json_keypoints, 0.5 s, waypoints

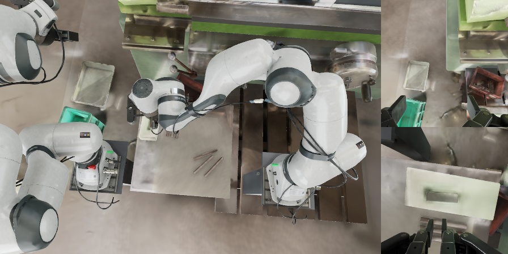R 179 177 130, 0 0 -100, 99 12 0, 17. L 352 480 463, 48 0 -88, 0 -100 0, 89. Camera -140 7 1242, 26 1 -97, 8 -100 1
{"right": {"points": [178.5, 177.1, 249.8, 160.5, 175.0, 129.7, 197.0, 179.3, 129.8]}, "left": {"points": [294.6, 479.9, 568.4, 352.2, 425.6, 463.0, 352.6, 534.5, 463.4]}}

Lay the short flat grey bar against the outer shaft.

{"right": {"points": [179.9, 179.9, 248.1, 161.3, 177.6, 128.2, 197.9, 182.0, 128.1]}}
